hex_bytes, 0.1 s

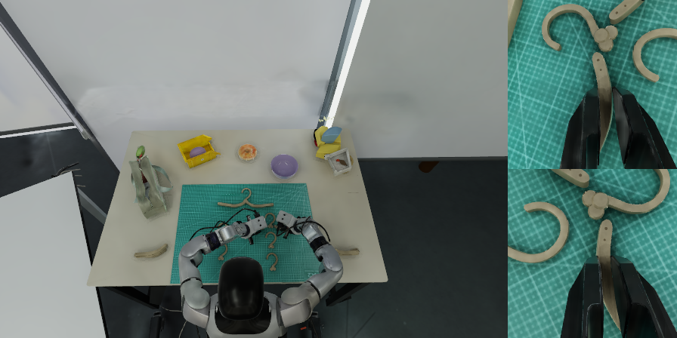R 121 1159 452, -52 82 24, 43 1 90, 9. L 23 1156 448, 56 76 33, 33 16 -93, 10. Camera 1179, 0 84 55, 100 0 0

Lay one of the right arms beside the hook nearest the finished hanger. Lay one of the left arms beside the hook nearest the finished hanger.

7FD8027FE800800800FFF804803801800800800FFF
